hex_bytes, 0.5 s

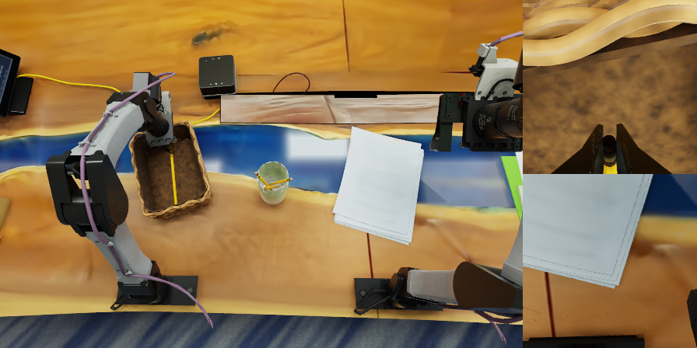R 363 543 273, 2 89 45, 100 0 -4, 87. L -306 785 401, -1 98 22, 99 -2 11, 6. Camera 851, -4 93 37, 100 4 0

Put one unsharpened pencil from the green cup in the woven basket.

8008008008008008000007FE7FA7F48007FC7FFC6C
